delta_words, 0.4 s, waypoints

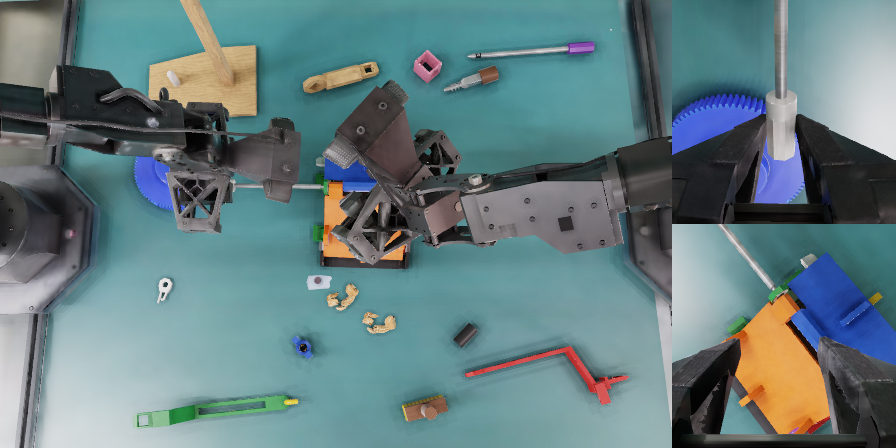R -2 646 189, -50 80 34, 64 8 76, 43. L -186 722 219, -1 100 4, -3 4 -100, 13. Camera 792, -4 97 22, 100 5 0

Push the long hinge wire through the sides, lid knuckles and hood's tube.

R right 64 down 9 away 31 tipaway 7 ccw 25 tipleft 12 open 1 L right 0 tipaway 0 close 13
